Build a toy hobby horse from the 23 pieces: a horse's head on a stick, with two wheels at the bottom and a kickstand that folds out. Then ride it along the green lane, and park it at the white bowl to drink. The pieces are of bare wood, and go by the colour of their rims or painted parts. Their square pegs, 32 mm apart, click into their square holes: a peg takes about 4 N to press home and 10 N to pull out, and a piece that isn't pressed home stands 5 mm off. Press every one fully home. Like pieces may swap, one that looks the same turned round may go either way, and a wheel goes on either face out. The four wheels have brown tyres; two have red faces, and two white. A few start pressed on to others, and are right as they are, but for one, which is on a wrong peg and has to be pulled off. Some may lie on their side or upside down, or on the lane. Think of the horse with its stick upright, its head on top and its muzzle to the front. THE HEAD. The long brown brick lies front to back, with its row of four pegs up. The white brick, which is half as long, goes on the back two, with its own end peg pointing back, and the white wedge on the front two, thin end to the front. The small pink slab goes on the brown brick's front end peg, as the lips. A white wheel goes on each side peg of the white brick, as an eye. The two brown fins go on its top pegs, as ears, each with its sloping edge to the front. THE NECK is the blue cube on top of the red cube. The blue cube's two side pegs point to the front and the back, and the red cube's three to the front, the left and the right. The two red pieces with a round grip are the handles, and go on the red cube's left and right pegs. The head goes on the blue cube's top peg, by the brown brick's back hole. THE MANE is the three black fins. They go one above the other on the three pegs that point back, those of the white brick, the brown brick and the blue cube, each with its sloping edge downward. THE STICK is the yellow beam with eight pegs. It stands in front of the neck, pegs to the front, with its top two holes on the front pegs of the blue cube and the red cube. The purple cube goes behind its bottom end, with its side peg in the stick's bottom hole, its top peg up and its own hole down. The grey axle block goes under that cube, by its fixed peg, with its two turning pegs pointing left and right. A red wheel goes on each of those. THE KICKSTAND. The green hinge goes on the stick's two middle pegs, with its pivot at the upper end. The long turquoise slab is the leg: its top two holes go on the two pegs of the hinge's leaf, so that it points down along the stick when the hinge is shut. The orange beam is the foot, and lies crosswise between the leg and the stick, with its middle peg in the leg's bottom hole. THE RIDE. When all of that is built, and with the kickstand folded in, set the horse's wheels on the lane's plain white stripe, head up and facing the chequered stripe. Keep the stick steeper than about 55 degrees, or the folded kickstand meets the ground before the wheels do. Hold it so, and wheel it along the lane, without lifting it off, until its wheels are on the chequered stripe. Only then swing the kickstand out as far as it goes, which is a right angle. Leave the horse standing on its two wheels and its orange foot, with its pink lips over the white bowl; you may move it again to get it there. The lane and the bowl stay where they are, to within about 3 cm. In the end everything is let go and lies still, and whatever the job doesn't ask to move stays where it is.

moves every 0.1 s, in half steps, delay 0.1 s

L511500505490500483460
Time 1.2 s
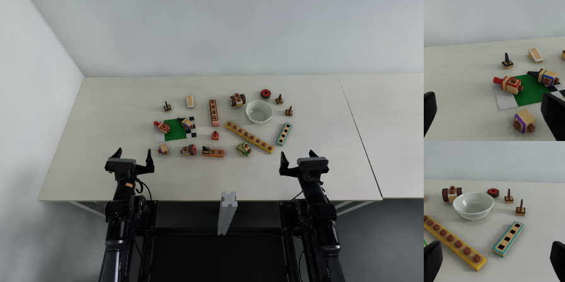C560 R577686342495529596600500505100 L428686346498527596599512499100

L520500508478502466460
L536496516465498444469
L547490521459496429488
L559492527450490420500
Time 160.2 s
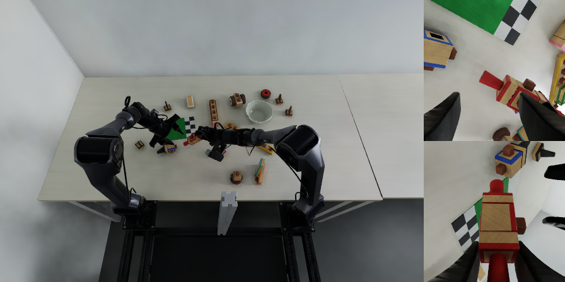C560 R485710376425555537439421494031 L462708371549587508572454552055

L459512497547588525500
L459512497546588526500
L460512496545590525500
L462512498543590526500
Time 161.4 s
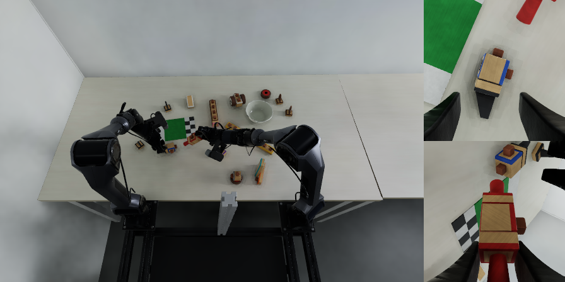C560 R485710376425555537439421494031 L444716368527596507543495410055

L484520494507546510500
L489514495505528507500
L493510497501514504500
L496508498
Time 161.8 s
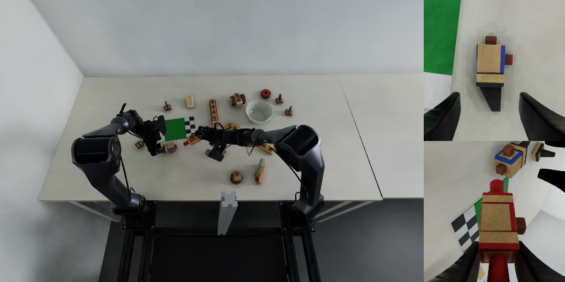C560 R485710376425555537439421494031 L443718367525597506525499403055

L496506498
L497504500
L499504498
hold
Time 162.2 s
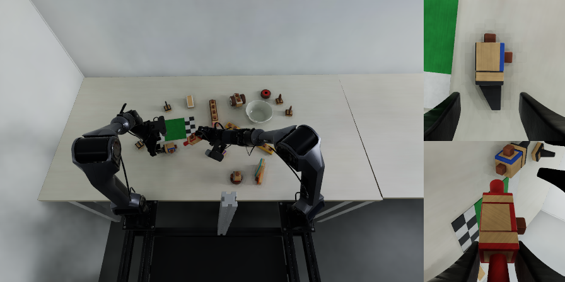C560 R485710376425555537439421494031 L442719367525597505524499403055

hold
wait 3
L507514503498498501500
L513528505498498504500
L516542506
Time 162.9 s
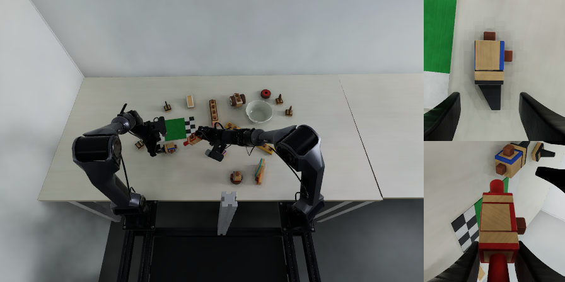C560 R485710376425555537439421494031 L443721367524597504525498403055

L518548504
L516546501
L516542501
L514530502
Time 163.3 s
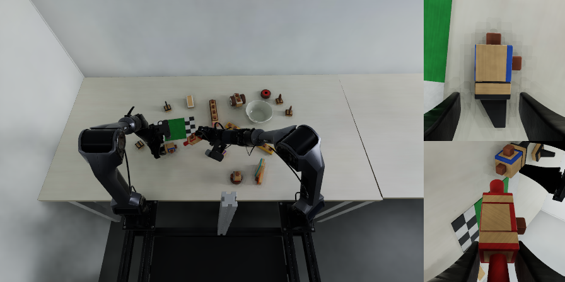C560 R485710376425555537439421494031 L444729368522598504525498403055

L513522501
L510512500
L509506499
L508502497
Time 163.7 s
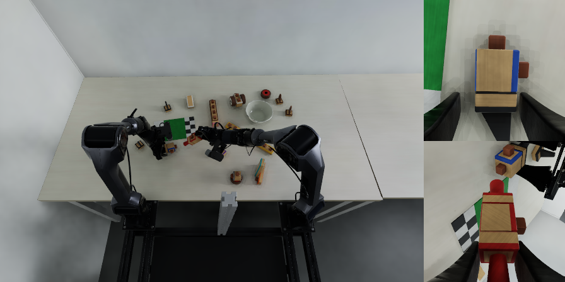C560 R485710376425555537439421494031 L445731369522598504525499403055

L508500497
L509500496
L508500497
L503500498
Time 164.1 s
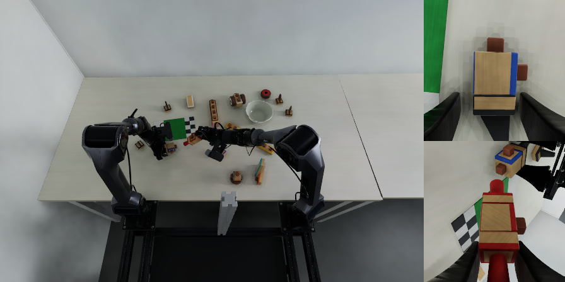C560 R485710376425555537439421494031 L446731368522597504525498403055

hold
hold
hold
L500500500500500500460
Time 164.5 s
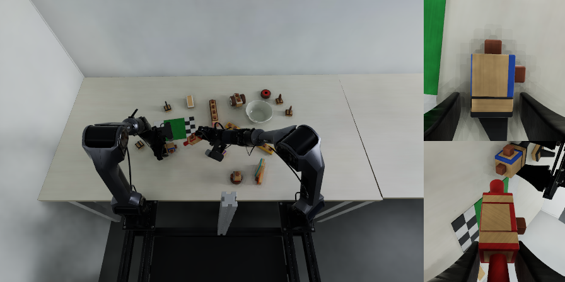C560 R485710376425555537439421494031 L446732368522597504525498403055

L500500500500500500460
L500500500500500500461
L500500500500500500471
L500500500500500500471
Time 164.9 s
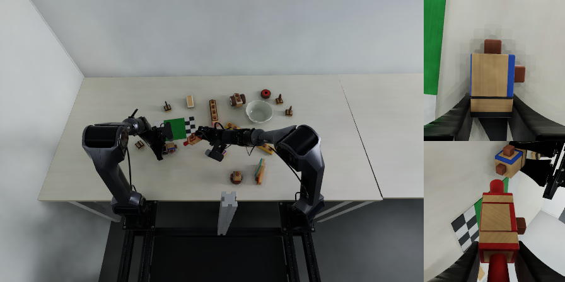C560 R485710376425555537439421494031 L446732368522597504525498403031

L500500500500500500471
L498486501
L500474503
R500498500 L501446504502498499490
R500494500 L502420506503498498490
R503476500497502507490 L518392519511482492490
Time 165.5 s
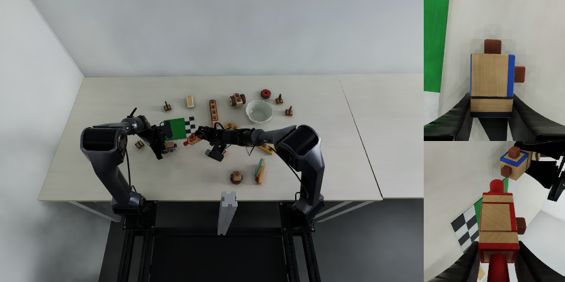C560 R485709376425555537439421493031 L446725368523597505526499403031

R506460501496504512490 L532374528518466484490
R510444500494506516490 L550362533521454475490
R516440498492508520490 L560358533522448465490
R521436495491508521490 L570356526518444456490
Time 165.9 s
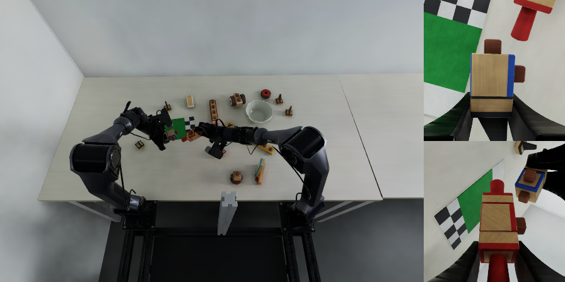C560 R485700376422548539446416496031 L453705373530593522546506411031

R523434494491508521490 L577354522513442449490
R525430490490508524490 L582356515503442442490
R526426489489506525490 L586358510495442435490
R527426483489504525490 L588358504488446428490
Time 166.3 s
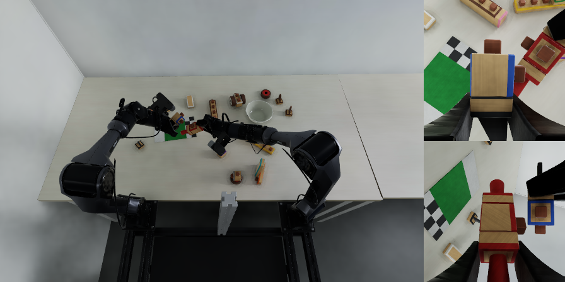C560 R488687376417538542459409501031 L466684376546581538572491431031

R529426482489504525490 L591358497481450425490
R530428476489504525490 L590356488474456423490
R530430474489504525490 L587354480470460420490
R531434471487502524490 L581354469466466421490
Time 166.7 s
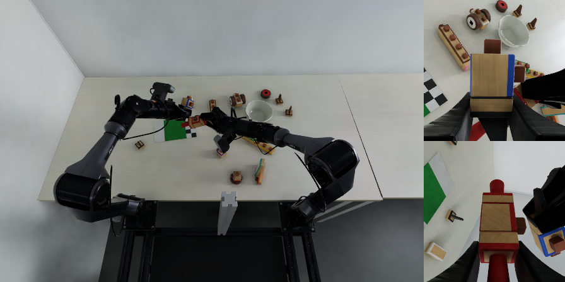C560 R492672372413526542474404505031 L480663375564563544577452457031

R531438471487500524490 L578354462462472422490
R531440468487498524490 L573362451456478424490
R532444465486498522490 L569372441450482425490
R531448464488498521490 L561392434443488430490
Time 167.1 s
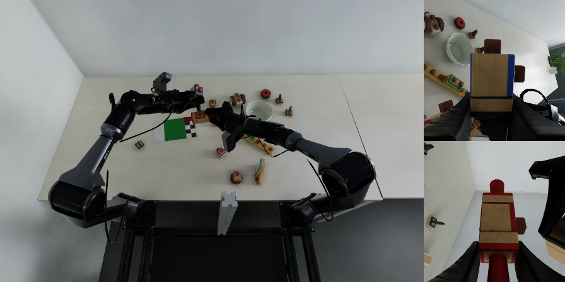C560 R497659367410515541488401510031 L493642369579544542554417485031

R531452464487498519490 L557406432438492434490
R527458466487498516490 L549430434434496441490
R526464467489496515490 L542448435434498449490
R518482477490498510490 L527478451454500466490
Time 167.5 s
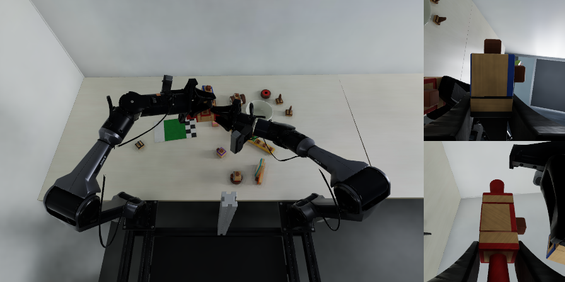C560 R501649362408506540499401514031 L501631360589529534523405521031

R511496487492498506490 L516506467473500480490
R507506495494500502490 L506518481490500490490
R506512501 L500516490
R504512502 L498500497
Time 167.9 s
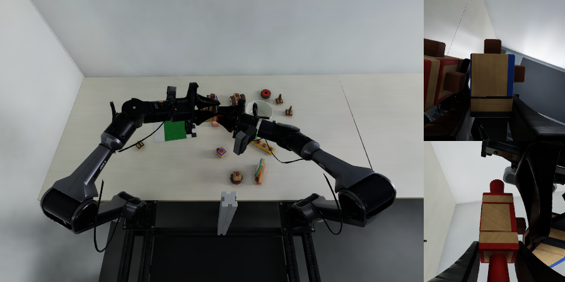C560 R502648360408504538502401515031 L503635355592527530516407534031

R504512502 L498490497
R505510504 L499488498
R504508502 L499488498
R501506502 L499488498
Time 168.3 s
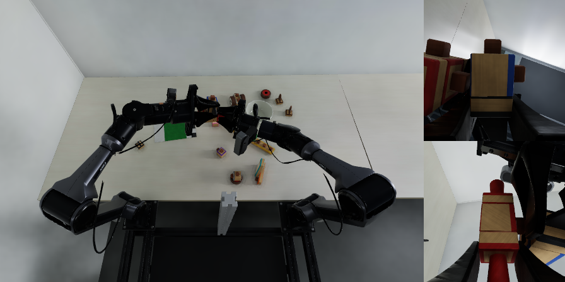C560 R502648360408505539502401516031 L503635355592526530515407534031

R500506500 L499488498
L499490498
L499492498
L499494498
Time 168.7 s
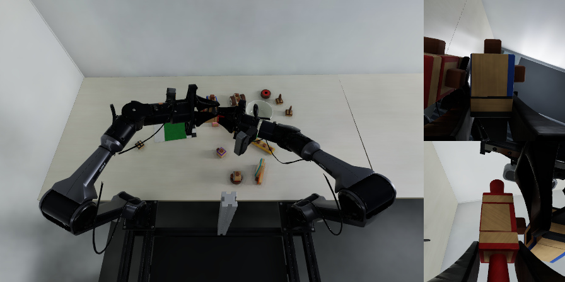C560 R502649360408505539502401517031 L503635355592525531515407532031

L500496500
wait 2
L496500498
L490502497500504497490
L490508497
L492514496
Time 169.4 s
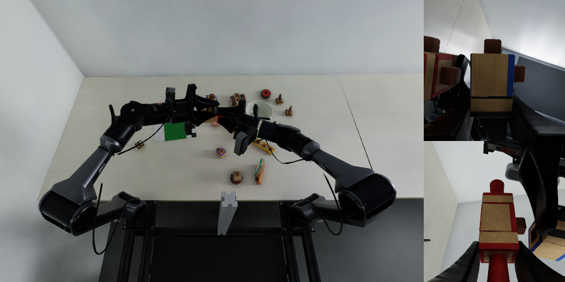C560 R502649360408505539502401517031 L502633355592523531513406531031

R500498500 L497518495
R500494500 L498516494
R501494502 L497514492
R501492502 L494514492
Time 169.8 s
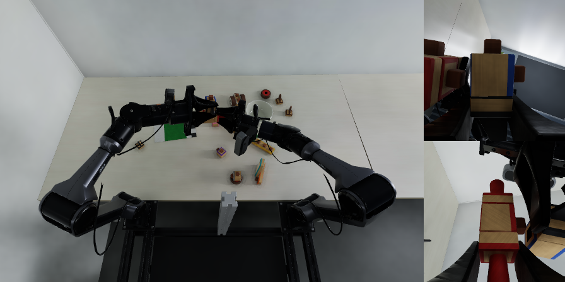C560 R502649359408506538501402517031 L502635355592523530513406530031

R502492506 L493512490
R502490506501504502490 L492510486
R503490508 L491508484
R503490508 L490510483
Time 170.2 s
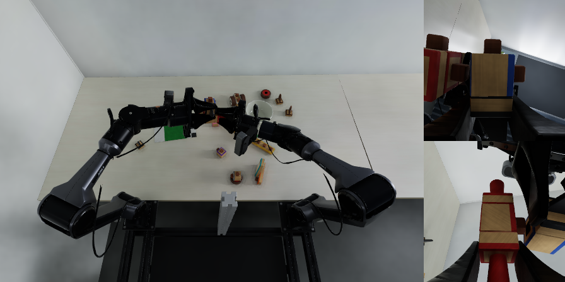C560 R503649360408506539501402518031 L501635353593522530513405530031

R502488506 L492510489
R502490506 L495510493495502503490
R502490506 L497510495495502503490
R503490508 L498510497
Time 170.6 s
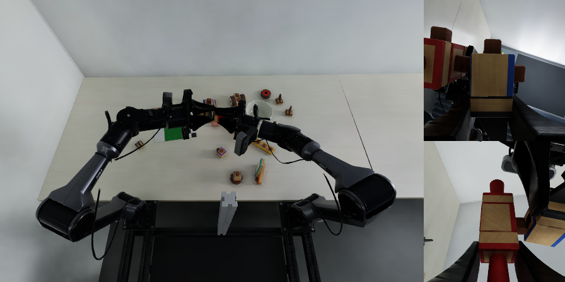C560 R503649360408506539501402518031 L501635352593522530513406530031

R502490506 L498508497
R501488504 L496510498
R502490503 L498508497
R501490502 L499508498
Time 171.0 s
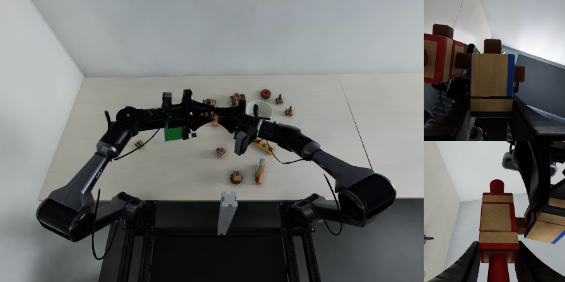C560 R503650360408507540501402518031 L500635352593523530513406530031

R500488500 L500508497
R500490500 L500506497
R500490500 L500506497
R500490500 L499506498
R500492500 L500506500
R500492500 L502506499
R500492500 L502506499
R500494500 L500506500
R500494500 L500506500
R500494500 L500506500
R500496500 L500506500
R500496500 L500506500
R500496500 L500504500
R497502495 L512496516496500498490
R493506490500496500490 L523488533493502497490
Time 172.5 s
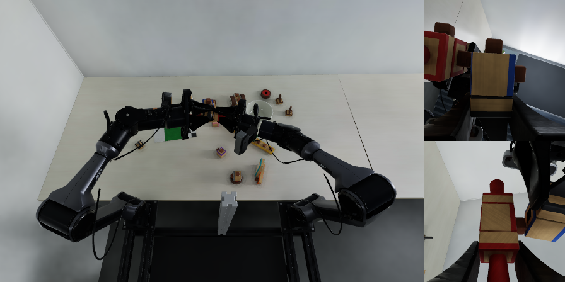C560 R503649361409506540501402517031 L500635352593523530513406530031

R493506490 L520488528
R493510490 L513492515
R495512489 L507496507
R494512487500494497490 L505492504
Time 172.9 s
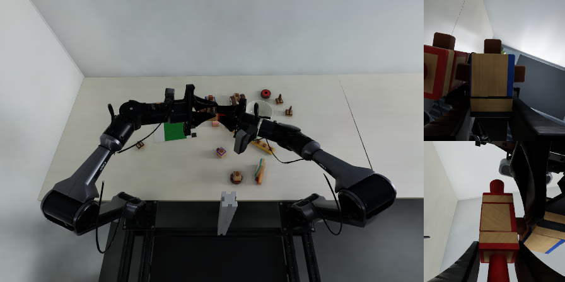C560 R503648361409505541502402517031 L502635355593524528514407534031

R494512487500494497490 L505492504
R494512487 L505492504
R494512487 L505494504
R495512489 L504494502
R495512493 L503494500
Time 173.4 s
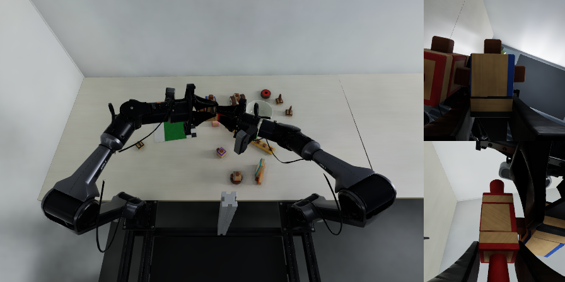C560 R503648360408505540502401516031 L502635355593524528514407534031

R498512497 L501494502
R499512498 L501494502
R500512500 L501494502
R500510500 L500494503
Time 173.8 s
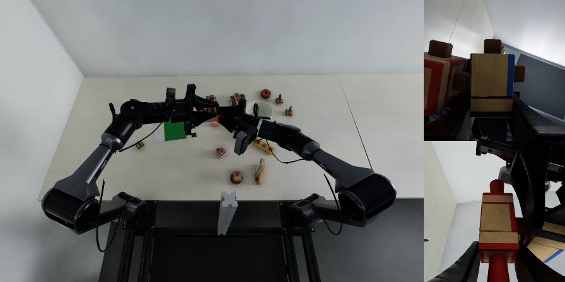C560 R502648360408504539502401516031 L503635355593524528514407534031

R501510502 L498494501
R500510503 L498496501
R500510503 L498494501
R502508503 L500496500
R503508505
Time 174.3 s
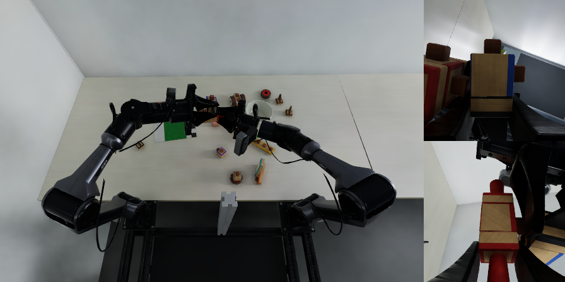C560 R502648359408504538502401516031 L503635355593524527514407534031

R502508503
R501508502
R501506504
R501504504
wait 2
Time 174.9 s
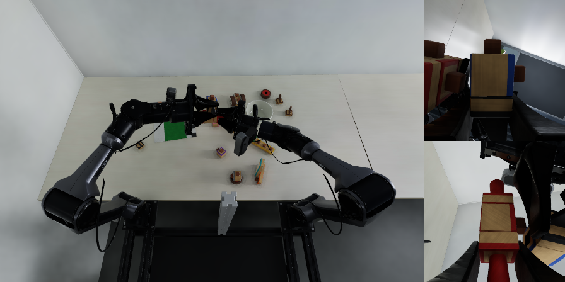C560 R502649359408505538501401517031 L503635355593524527514407534031

hold
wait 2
R500498500 L496490498506496501490
R500496500500502500490 L494482495508494501490
L494488495506496501490
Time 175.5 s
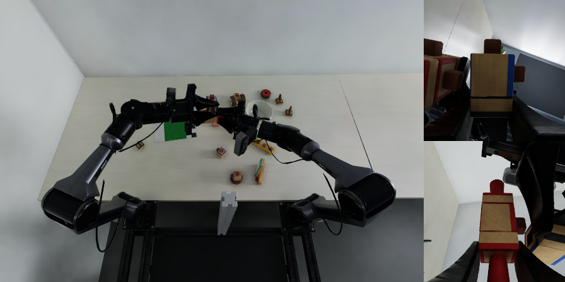C560 R502649360408506539501401517031 L503634355593523529513406532031

R502496499 L495498496
R502494499 L496502498
R502492499 L496502498
R500494497 L496502498
R500494497 L497502500
R502496499 L497504500
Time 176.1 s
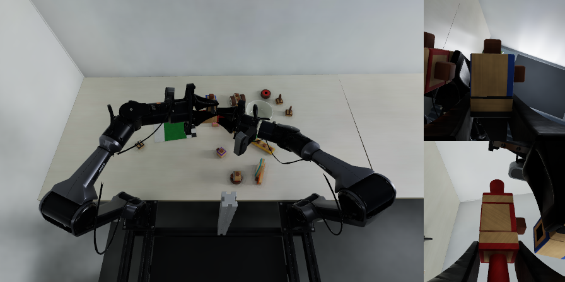C560 R502649360408506539501401517031 L503633354593523530513406531031

L497504500
hold
hold
hold
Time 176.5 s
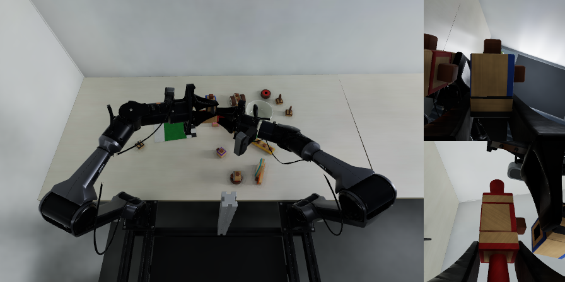C560 R502649360408506539501401517031 L502633354593523530513406531031

hold
L500510503
L499516506
L498516504
L498510501
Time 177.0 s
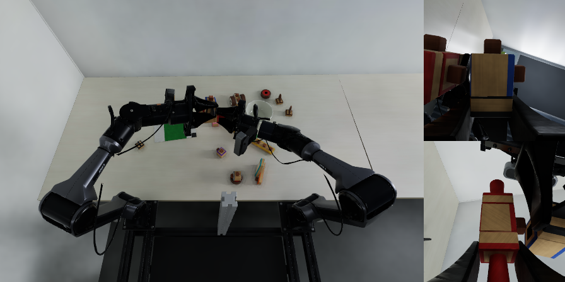C560 R502649360408506539501401517031 L502636354592524529515406531031

R500498500 L498506501
R499494498501500502490 L500504500
R500494500 L498504497
R501494502 L497506495
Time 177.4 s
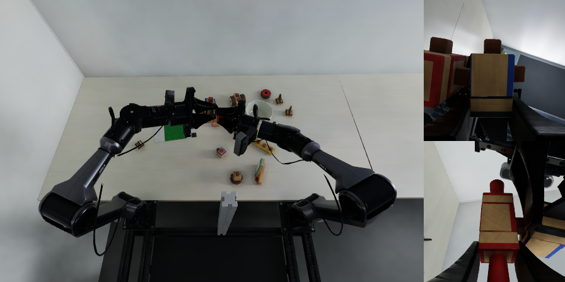C560 R502649360408506539501401517031 L502636354593524530514406531031

R503494505 L493506490
R505494507501502502490 L491504487499502498490
R506492508 L491506484
R507492510501504502490 L490506483
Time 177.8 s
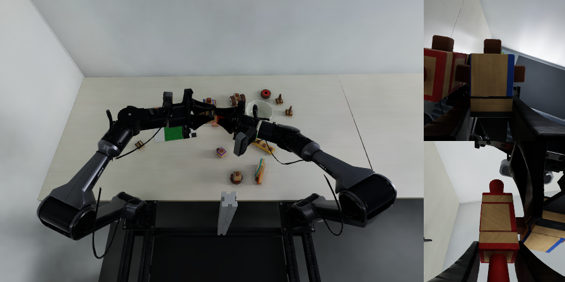C560 R502649359408506539501401517031 L501636353592523531513406531031

R507492510 L492506486
R509494513 L494506492
R512494516500506503490 L497504495
R510494517500506503490 L498504497
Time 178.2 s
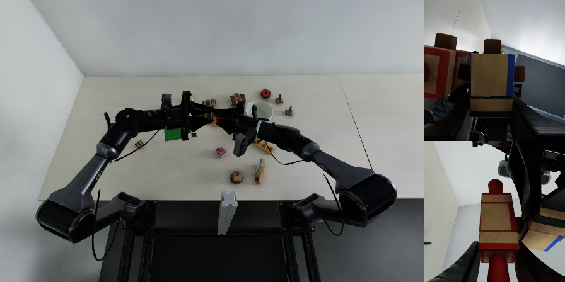C560 R501649358407505537501401517031 L500636351593522530513406531031

R512494516501506502490 L498504497
R510496515500506500490 L498504497
R509496516500506500490 L498504497
R510496517498506501490 L498506497
R508492511500504503490 L498508494503498500490
R503488505501502504490 L499510491506494498490
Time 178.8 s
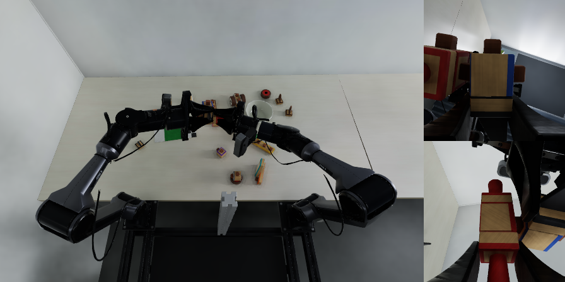C560 R501649358407505537501401516031 L500636351593522530512406531031

R503486505 L499514491510494493490
R505486507 L498516497511496492490
R506484508501504504490 L500520500513498491490
R505480507502504506490 L500522500514498492490
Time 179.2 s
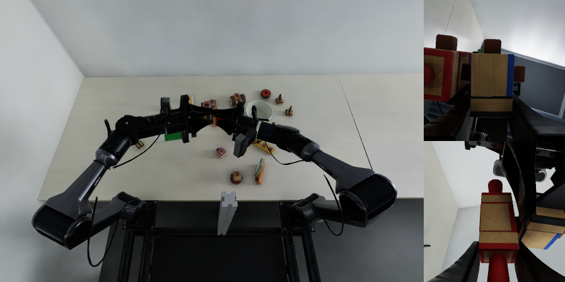C560 R501648357407505536501401516031 L499637350593515534507403524031

R505468507503502510490 L501534502511498495490
R506458505504502512490 L502546503508498497490
R507444503506502515490 L501552504497498502490
R507432500508500519490 L499556506485498506490
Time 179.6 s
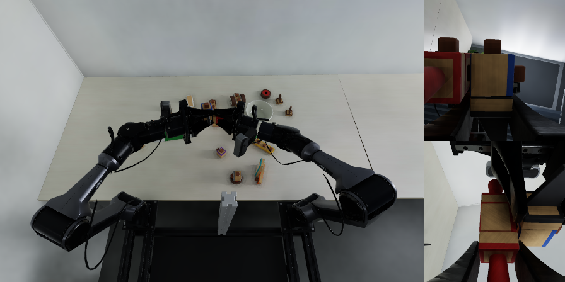C560 R501648358407505537502401517031 L500638350593508536502401516031

R506434501508500519490 L501550504486500512490
R504436499508500519490 L502550503490502517490
R504436499508500519490 L500550503498500514490
R506438501507500517490 L498550501504500509490
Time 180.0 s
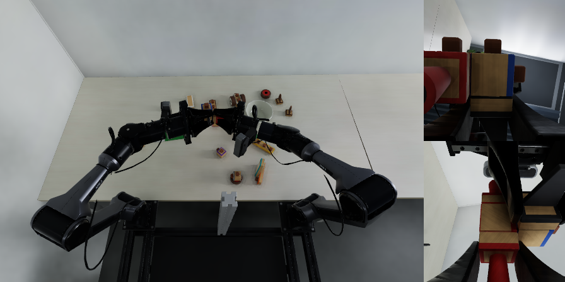C560 R501648358407504537502401517031 L500638350593508536502401517031

R506438501507500517490 L498550504497500510490
R506438501507500517490 L495546503490500510490
R503464500503500510490 L498536504490498507490
R500492500500500503490 L501526502495498503490
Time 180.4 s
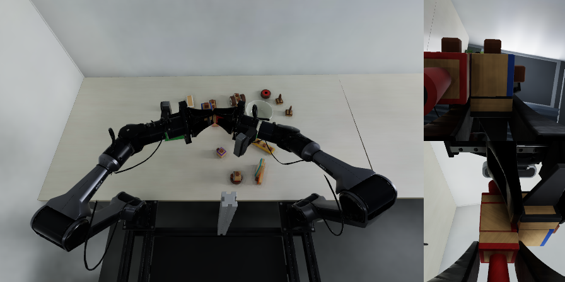C560 R501647358407503537503401515031 L499637350593505536500401514031

R500514503496500498490 L500514503497498502490
R499530506494502492490 L496498505498498501490
R501530504494502492490 L498502504
R501528504494502492490 L499506506
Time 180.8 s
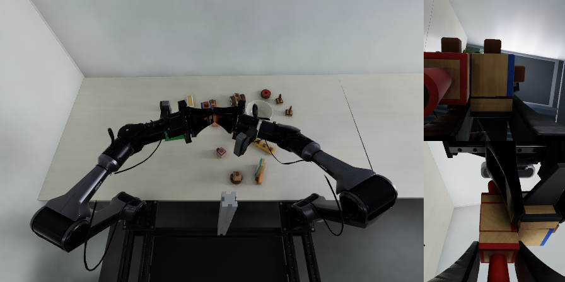C560 R501646358407502537503401514031 L499636350593505536500401514031

R501530504494502492490 L499508506
R501532504494502492490 L498508504
R501532504494502492490 L498510504
R501532504494502492490 L499510506
R501530504494502492490 L499510506
R501528504495502493490 L498508504
R500526503495502493490 L498508504
